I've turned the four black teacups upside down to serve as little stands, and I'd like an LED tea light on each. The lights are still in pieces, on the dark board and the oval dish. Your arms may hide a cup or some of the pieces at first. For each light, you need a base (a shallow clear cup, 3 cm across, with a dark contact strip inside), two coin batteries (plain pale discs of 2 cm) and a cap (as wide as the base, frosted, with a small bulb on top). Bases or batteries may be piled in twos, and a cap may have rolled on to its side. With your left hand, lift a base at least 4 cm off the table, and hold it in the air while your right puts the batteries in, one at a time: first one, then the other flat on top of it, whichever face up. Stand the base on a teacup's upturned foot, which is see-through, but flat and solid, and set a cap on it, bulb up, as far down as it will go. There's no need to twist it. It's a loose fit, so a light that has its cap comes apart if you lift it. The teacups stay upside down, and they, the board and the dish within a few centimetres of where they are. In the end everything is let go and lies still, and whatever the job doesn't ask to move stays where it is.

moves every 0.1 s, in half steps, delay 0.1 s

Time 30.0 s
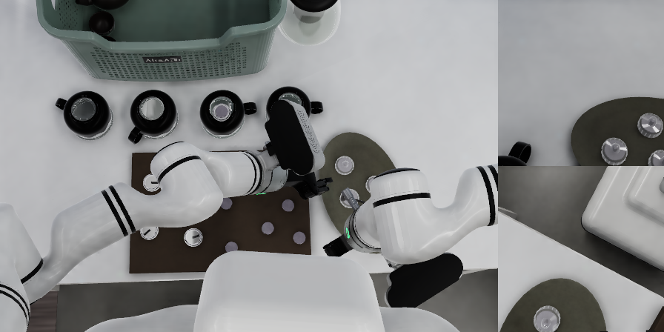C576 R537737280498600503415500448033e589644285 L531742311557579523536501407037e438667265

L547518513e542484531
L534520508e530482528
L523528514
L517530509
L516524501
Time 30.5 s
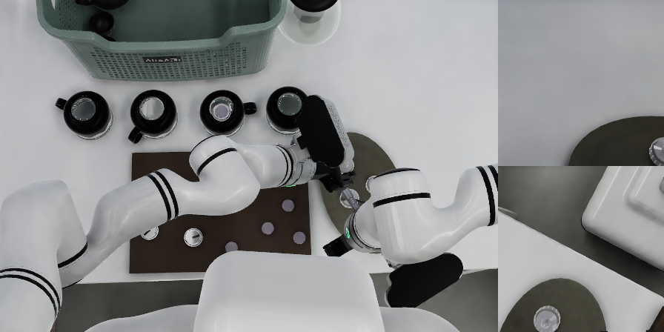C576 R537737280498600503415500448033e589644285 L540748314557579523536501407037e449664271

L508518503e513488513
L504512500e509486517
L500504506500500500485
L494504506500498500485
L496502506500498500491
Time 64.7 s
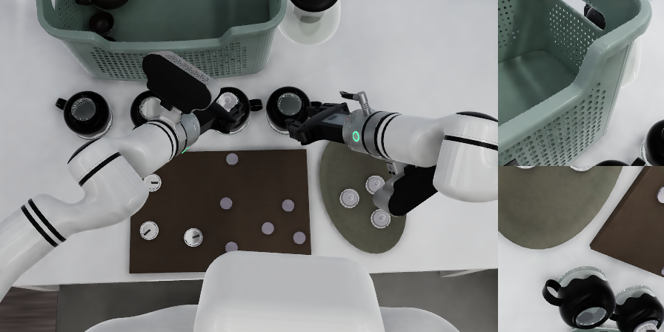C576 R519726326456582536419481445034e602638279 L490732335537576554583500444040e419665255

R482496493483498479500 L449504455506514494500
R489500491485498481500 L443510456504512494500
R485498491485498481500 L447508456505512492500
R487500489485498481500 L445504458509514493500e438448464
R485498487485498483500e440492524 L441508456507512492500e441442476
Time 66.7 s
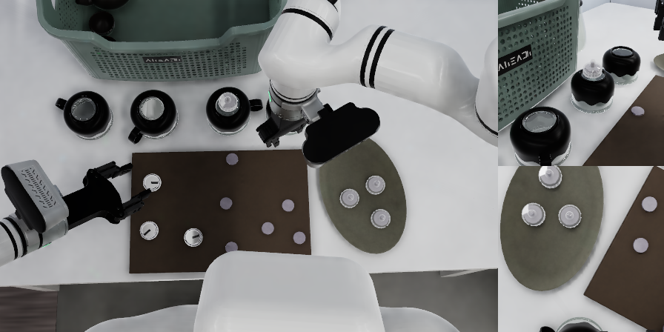C576 R514727320500600500415500448034e558628297 L457741305566557549559500420040e394644247

L510512501
L512510503
L512508505
L512504503e505512490
L510500501e503508488
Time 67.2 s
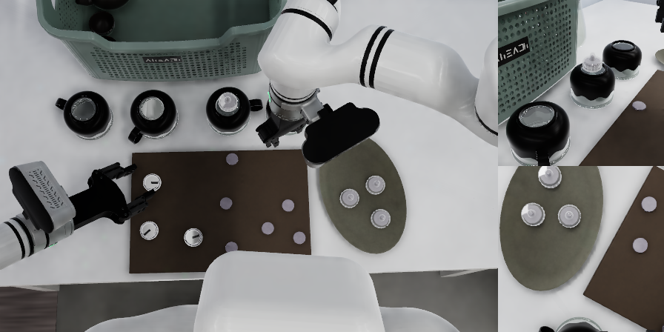C576 R514727320500600500415500448034e558628297 L458744306566557549560500420040e395647246

L506502496
L506500498
L504498500
L504498500
hold
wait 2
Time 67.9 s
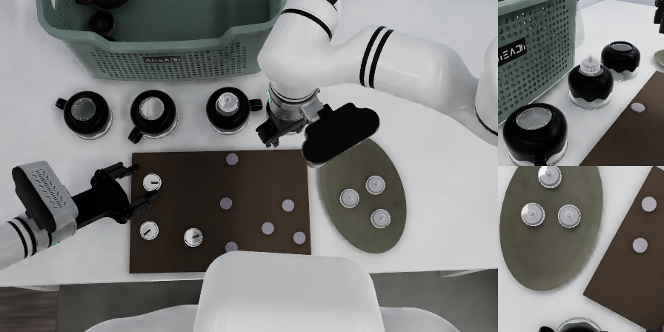C576 R514727320500600500415500448034e558628297 L459744306566557549559500419040e396648245

hold
L506510504
L512522507
L516522507
L514518505
L510514505
L508510503
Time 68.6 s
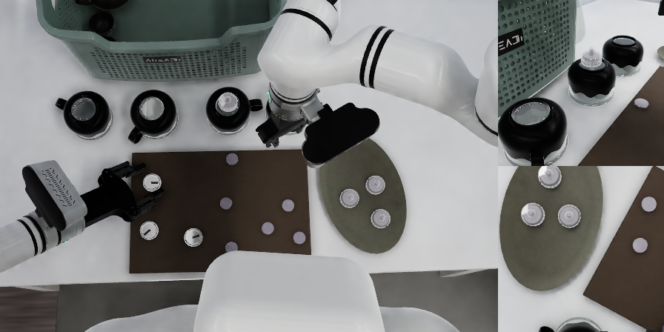C576 R514727320500600500415500448034e558628297 L460748307566557549560500420040e399652246

L506504500498502500477
L502502500498502500477
L500500502500500502486
L498500500500500502494
L498500500500500500494
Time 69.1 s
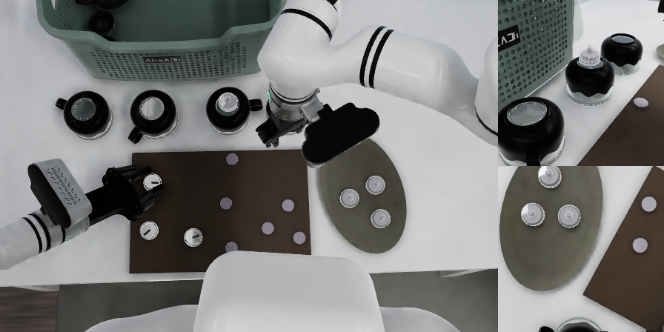C576 R514727320500600500415500448034e558628297 L462749307566558548559500419024e400652247

L496500500500500500494
R477508484 L502484496500500500504
R452518469 L504466494
R456518471 L498470496
R458518473 L503480482500502502500
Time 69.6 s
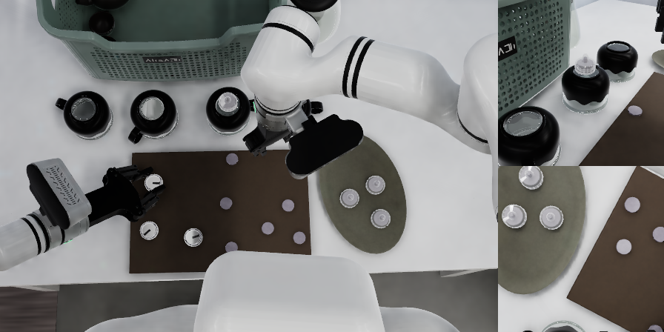C576 R508729316500600499414500448034e553629296 L463745307567557548559500419024e397650246

R452520473 L514484465
R438522462 L519482457500504500500
R458516473 L510490469
R458516473 L512490469500504500500
R456520473 L519488461
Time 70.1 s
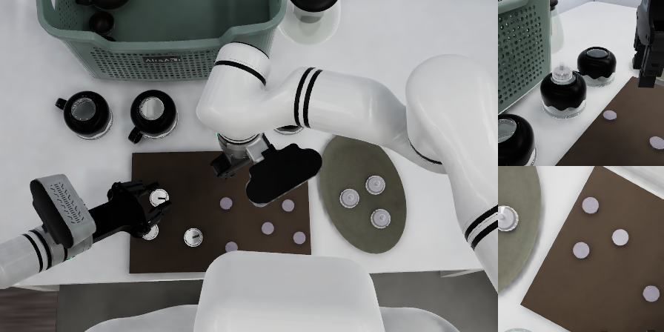C576 R497733309501600500414500448034e543632292 L466741299568558546556500417024e394646241

R450520467 L521488459500504500500
R460516473 L514490467
R473510482 L507494480
R489504491 L507496480500502500500
L507494480
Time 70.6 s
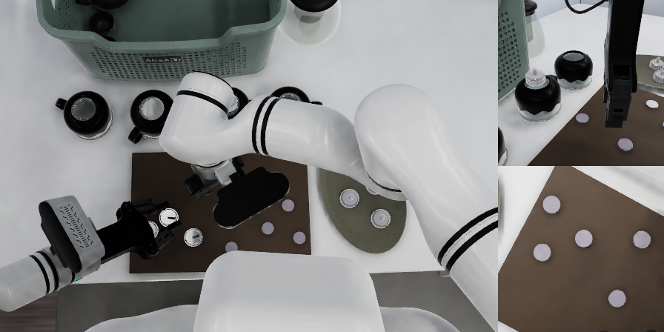C576 R488737303501600500415500448034e534635287 L471739291569557544554500416024e393645236

L507494478500504500500
L505496484
Re500488506 L505496486
Re500486506 L507496488
R498498504 L505496490
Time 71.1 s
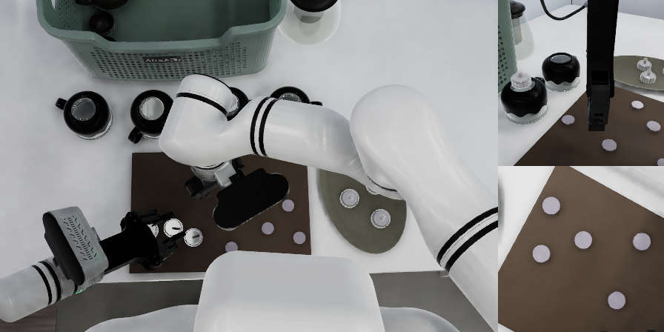C576 R488737302501600500415500448034e533634287 L472738287570557543552500415024e392645234

L503496490
L503498490500502500500
L502498494
hold
hold
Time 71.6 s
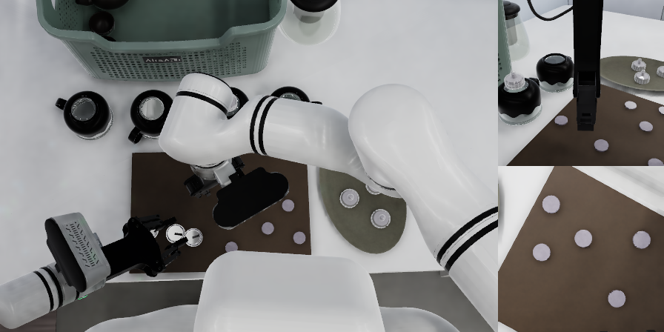C576 R488737303501600500415500448034e533633288 L474737284570557542552499415024e392645232

hold
hold
R507524490
R513550479
R514560469
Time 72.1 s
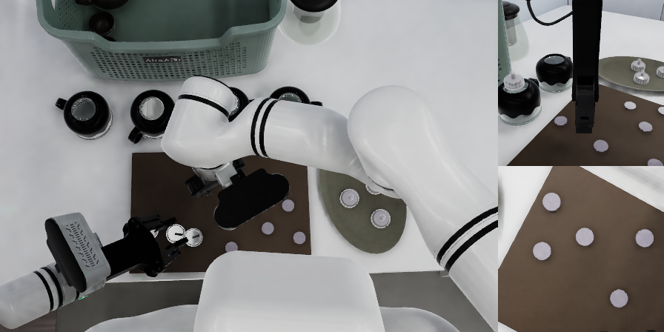C576 R489740303500600501415501448034e533634287 L474737284570557542552500414024e392645232

R512554469
R507544480
R505536490
R500524494500500500488
R496512494500500502488
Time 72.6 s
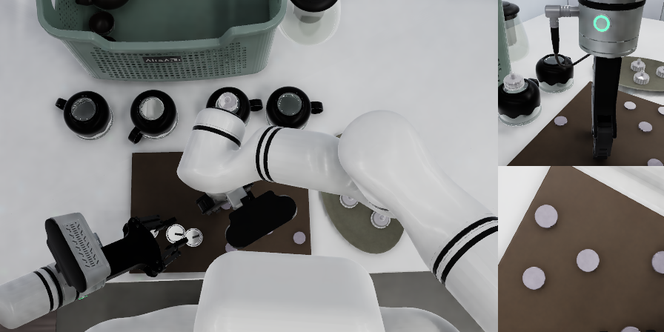C576 R491751299501600500415501448034e534640284 L474737284570557542552500414024e392645232

R496504496500500502483
R502504500500500500489
R504502500500500498493
R502502498500500498494
R502502498500500498494
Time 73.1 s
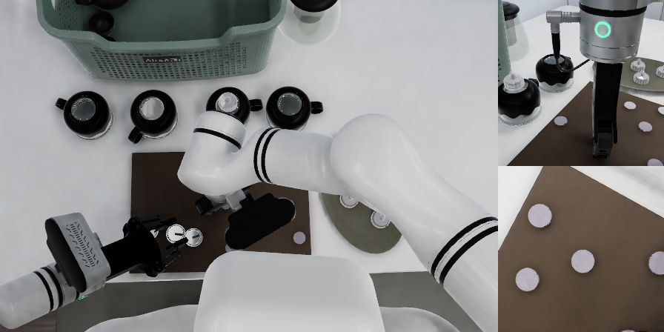C576 R490752298499600500415500448019e533639285 L474737284570557542552500414024e392644232

R502478498500500500504
R502452496
R496420500495500510500e555460548
R490402499489500519500e581458553
R486404495486502523500
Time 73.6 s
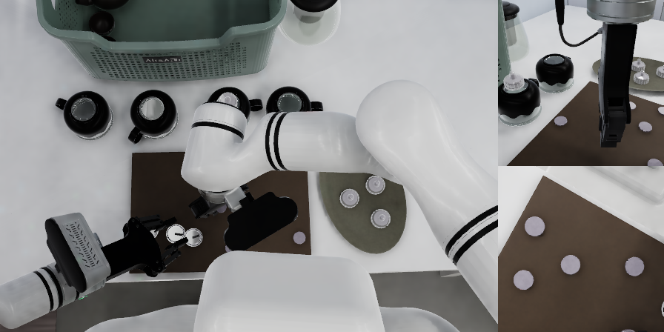C576 R488740295494600496415493447019e538633290 L474737284570557542552500414024e392644232

R473408480486502525500
R468472472487502521500
R473532480491502515500
R480550475491502511500
R472532472494500506500
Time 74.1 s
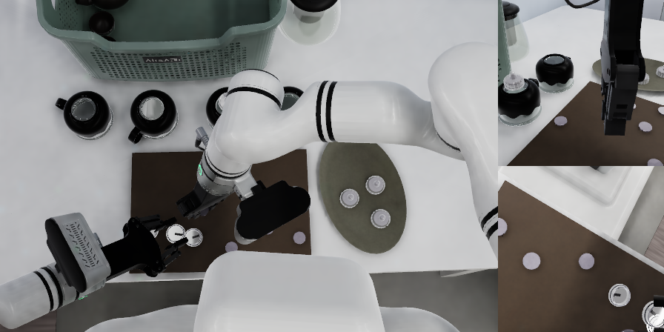C576 R481731291476596487418473449019e549631295 L474737284570557542552500414024e392644232

R472520476
R470510474
R477508480
R485504489
R489504491
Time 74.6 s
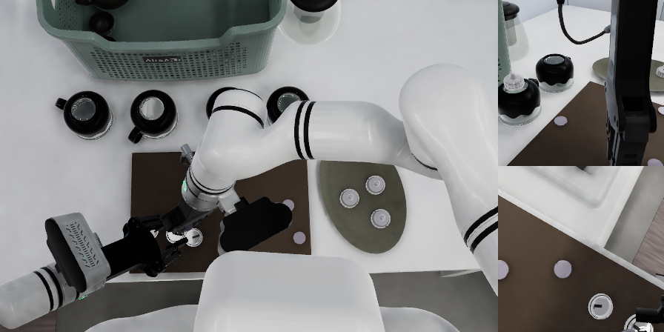C576 R476735286475596485418471450019e544635292 L474737284570557542552500414024e392644232

R489502491
R487502489
R487502491
R487502491
R487502491
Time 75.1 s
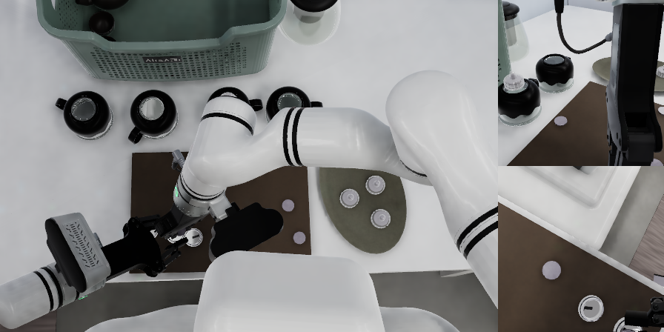C576 R473736285475596485418471450019e542635291 L474737284570557542552500414024e392644232

R492502493e488490499
R496500496e494488502
hold
hold
hold
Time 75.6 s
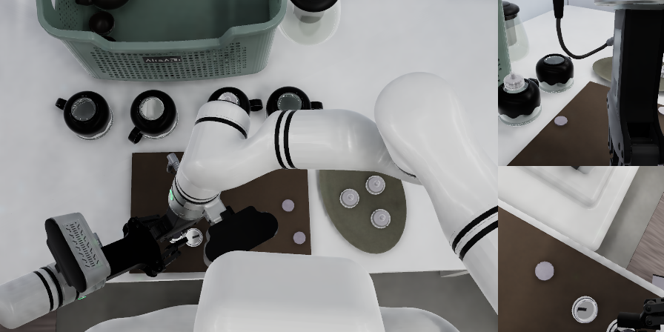C576 R472736284475596485418471450019e540634291 L474737284570557542552500414024e392644232

hold
R500500498
R500500496
R500500496500500500514
R500500498500500500510
R500502500500500500506
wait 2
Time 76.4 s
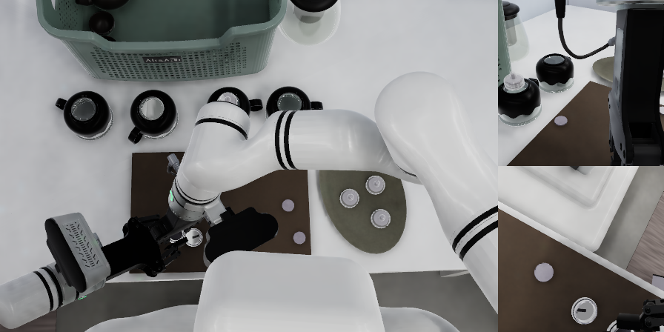C576 R472736284475596485418471450028e540634291 L474737284570557542552500414024e392644232

hold
R517480509
R537460520
R544462527502500498500
R541474523
R544508499509490491500
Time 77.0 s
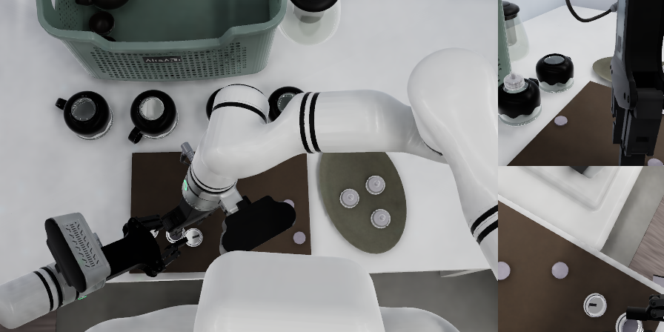C576 R477730286475596485419471449028e545630294 L474737284570557542552500414024e392644232

R553536485517484483500
R537532478513482487500
R529538480513480487505
R533554482515480483505
R526546478511482485500e474538476
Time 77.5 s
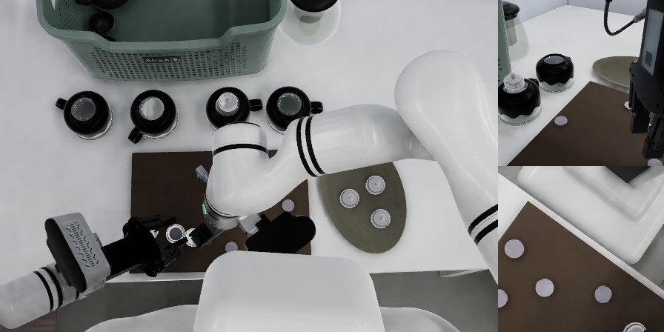C576 R488738283489599494424488437031e543629294 L474737284570557542552500414024e392644232

R519544485509484487500e478546472
R523554487509484485500
R515548487505490490500
R505534490
R502522498500500500489
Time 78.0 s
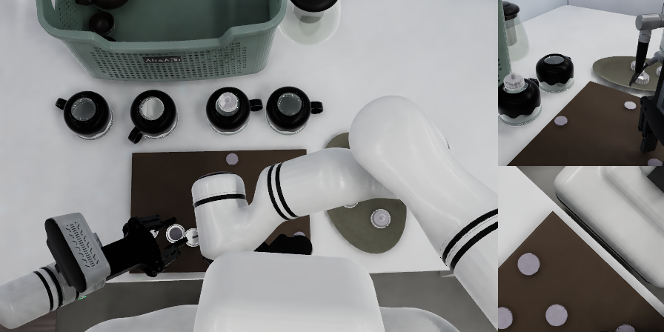C576 R493750280500600500431500427032e537638287 L474737284570557542552500414024e392644232

R502514498500500500489e509526491
R500506500500500500483e509522493
R504504500500502498489
R506502502502502498494
R506502502502500498494
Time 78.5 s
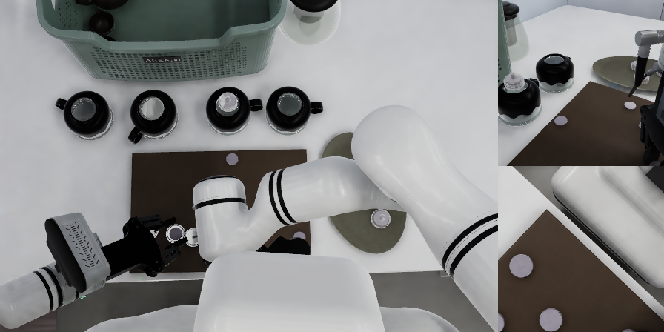C576 R492752279499600500431499427019e538641286 L474737284570557542552500414024e392644232

R506502502500498498494
R504478506500500500504
R501454510
R484448523493510512500
R476454532487520521500
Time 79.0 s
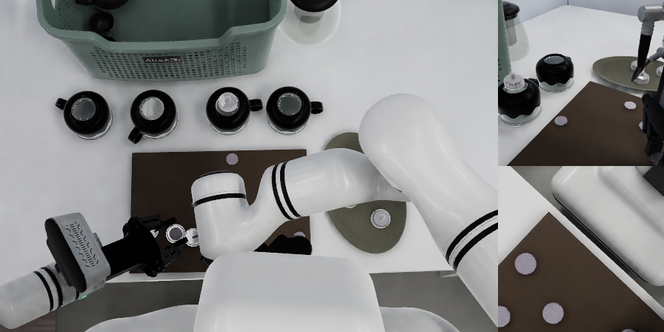C576 R491746280497600499430497428019e540639288 L474737284570557542552500414024e392644232

R475458540482526525500
R476458536478526525500
R474462534478526523500
R472466532479526521500
R467486508487516511500
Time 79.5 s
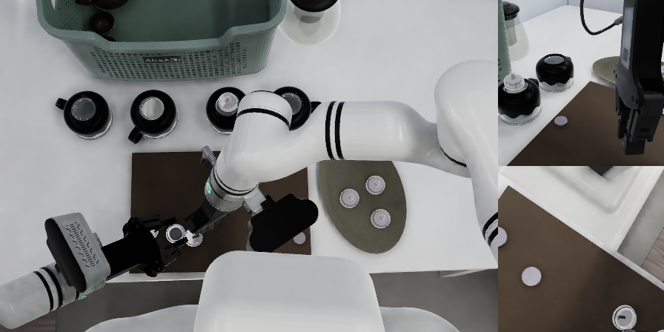C576 R483735288474595485421470446019e552637293 L474737284570557542552500414024e392644232

R469504490496506502500
R467508478
R473506484
R485504491
R486504493
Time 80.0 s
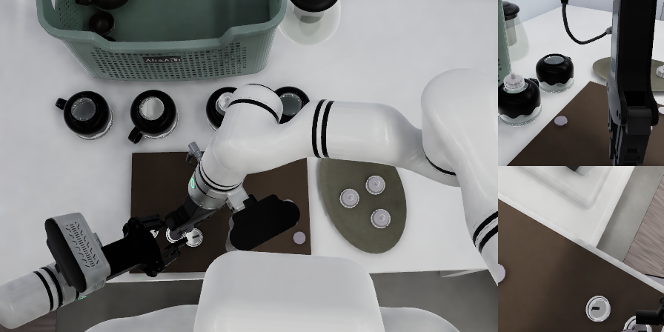C576 R476735286471594482420466451019e549639292 L474737284570557542552500414024e392644232

R488504495
R486502493
R488502495
R488502493
R490502493e486488501
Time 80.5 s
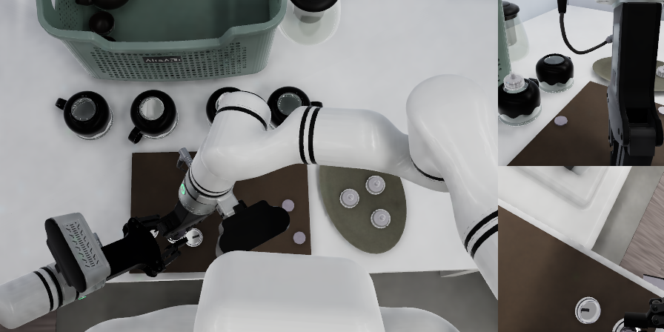C576 R473736284471594482420466451019e546639291 L474737284570557542552500414024e392644232

R492500495e488486503
R496498500
hold
hold
hold
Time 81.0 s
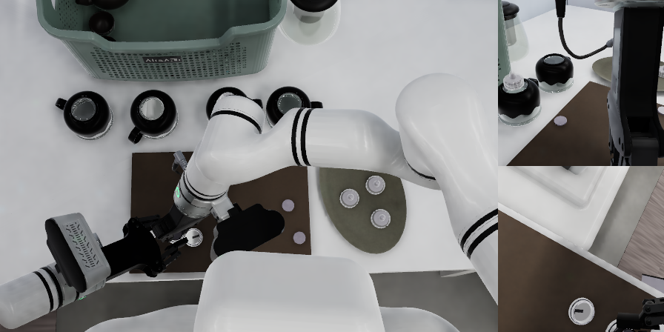C576 R472736284471594482420466451019e544638291 L474737284570557542552500414024e392644232

hold
R500500500500500500514
R500500500500500500510
R500500500500500500506
hold
hold
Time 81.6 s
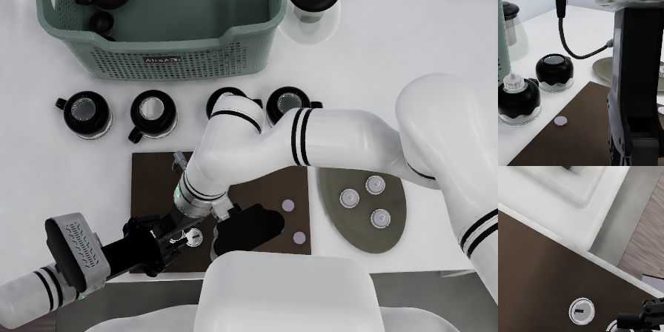C576 R472736284471594482420466451029e545637291 L474737284570557542552500414024e392644232

hold
R517480511
R537460522
R548448529502502496500 L492500524500492502500
R548446527505502492500 L485498549498486504500
R533460518504500494500 L489498539498488502500
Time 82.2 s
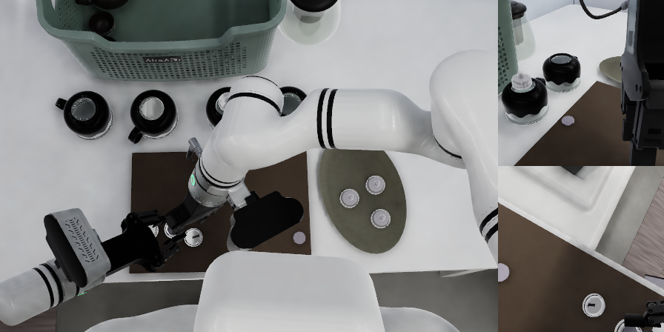C576 R478728287473595483419468450029e550632295 L472737288568558544555500416024e392645232

R541468517507500490500 L489498543500488502500
R557468512509500485500 L487500551498484502500
R561470518511500485500 L486498553498482502500
R559502518513500485505 L489498549500484500500
R559530516511500485505 L489498549500484500500
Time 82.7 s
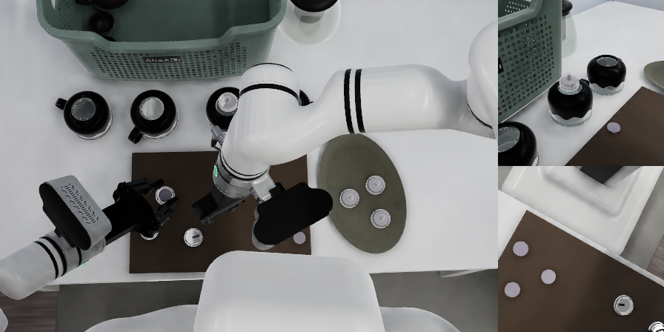C576 R491721290483598489416480449029e555623298 L469736301560560553566500425024e393647232

R557542512509500485500 L485500551498484502500
R536528506507500490500 L492500532498490500500
R524538500507500490500 L494498536500490498500
R526556502509500487500e483546487 L487500549500484500500
R526562502507498484500e481554483 L486498555502482500500
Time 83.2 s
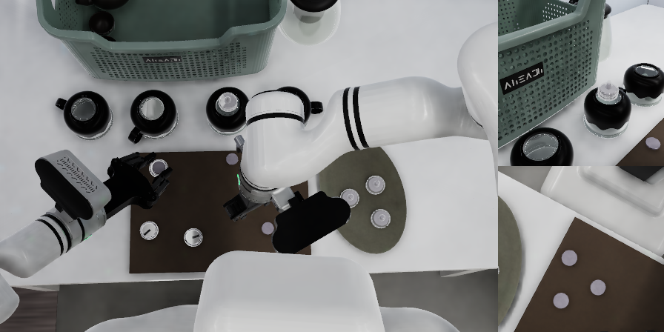C576 R502731293495600498415495448033e554625298 L465736312553560560574500433024e396650233

R514536495503500492500 L486498557502482498500
R504512494 L482500561500480498500
L487500551500484498500
L493502542502486498500
L492504538502488500500
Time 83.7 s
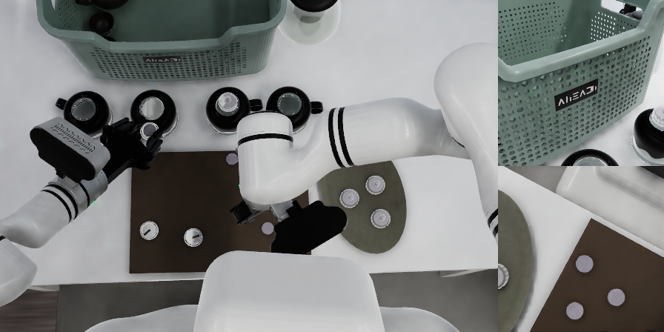C576 R505737293500600500415500448033e552631296 L462735326545559568583500445024e400656233

L494504532500490498500
Re506514496 L495502522500494500500
Re506514496 L499506518
R502502496 L499512514500498500500
L501510510
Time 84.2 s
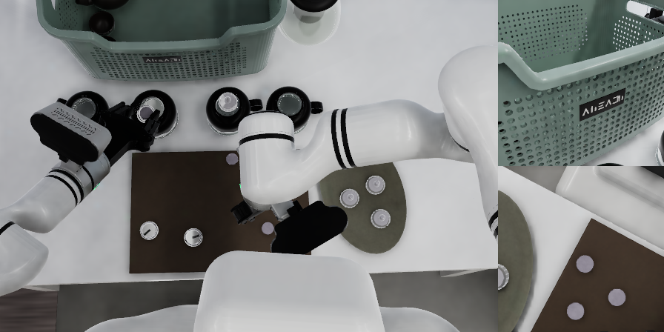C576 R505737293500600500414500448033e553632295 L460736333540558571587500451024e404660234

L504508504
L504510504
L504514504
L504510502
L504508502
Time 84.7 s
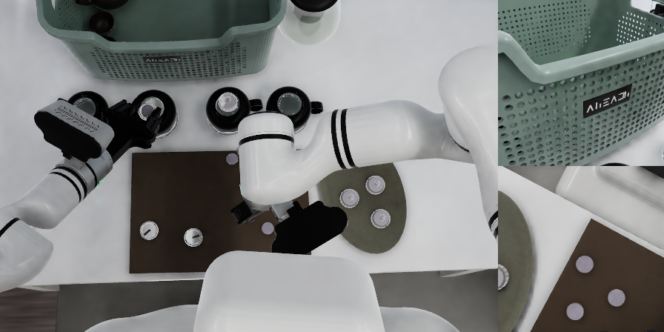C576 R505737293500600500414500448033e553633295 L460739335539558572588500452024e406661236

L504510502
L504508502
L502506498
L500506496
L500506496
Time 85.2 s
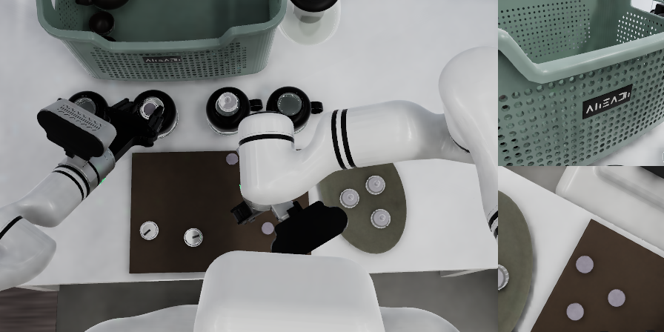C576 R505737293500600500414500448033e553633295 L461739336539557572588500452024e406662237

L498506496
L498506496
L498506496
L498504496
L498504498
R523500518 L500502498
R546500533 L500498500
R563500546 L500498500500500500515
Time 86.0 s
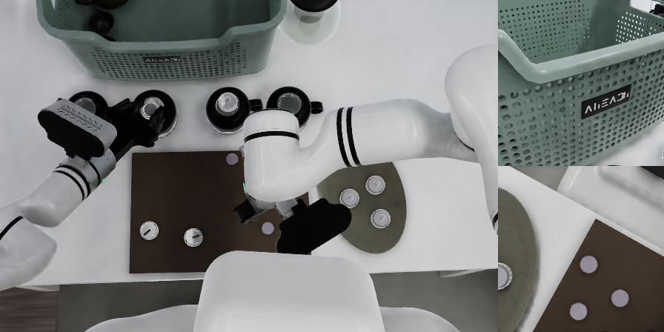C576 R507737294500600500415500447033e556632296 L461739336540557572588500452024e406662237

R561498544 L498498502500500500515
R559500542 L498496502502500500511
R559500542e554506496 L498480498
R561500544e555508494 L497468492
R561502542 L495464492
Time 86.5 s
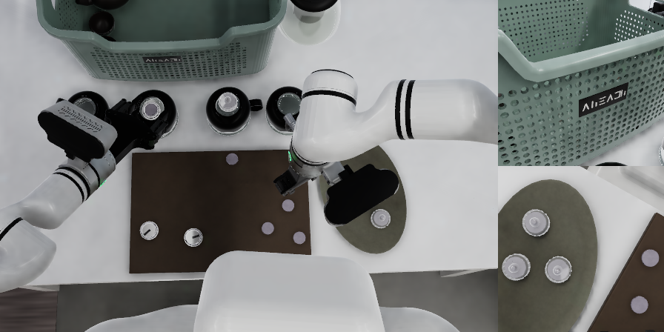C576 R521737305499600500415499447033e569631296 L461738335540558571588500452038e406662236

R561500544 L515478481498504504500
R559498544 L542488473495510508500
R561498544 L554490471496512506500
R554500538 L556492472498512506500
R550500537 L560498466495514508500
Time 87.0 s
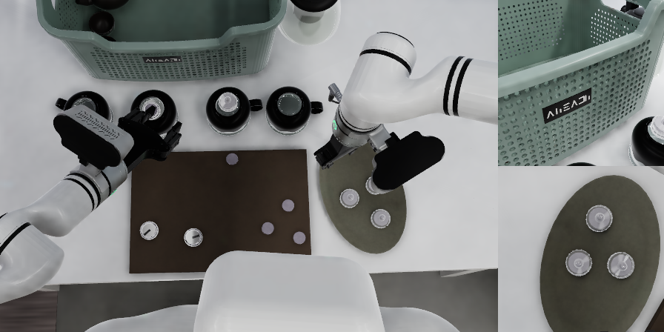C576 R536737315500600500415500447033e579631295 L468735328541562566584502446038e406662233

R550500535 L566498464494516506500
R533500522 L543494483498510504500
R513500509 L543494483500510504500e525520492
L556496474498514504500e533524490
L570496467494514502500
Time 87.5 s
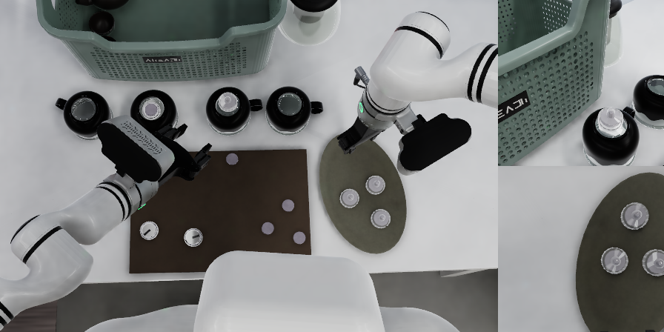C576 R544737320500600500415500448033e583630294 L481736320544568558577505436038e410665232

L541494483498508502500
L543494483498510502500
L554496473498512504500
L570494469498516504500e538522506
L545494483498510502500
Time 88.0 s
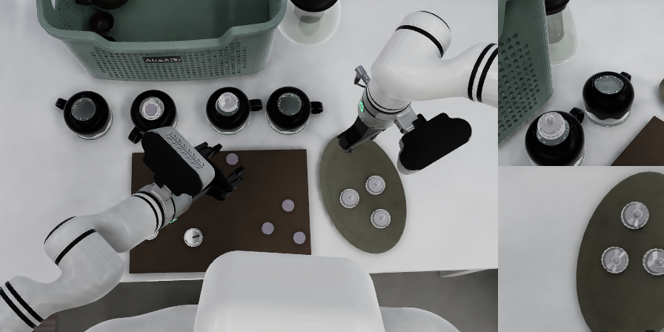C576 R544737320500600500415500448033e583630294 L494737312547573550569504428038e417669234

L545494483498510500500
L556496474498514502500
L568494468496518502500
L543492485498510500500
L545494483500510500500e527510510
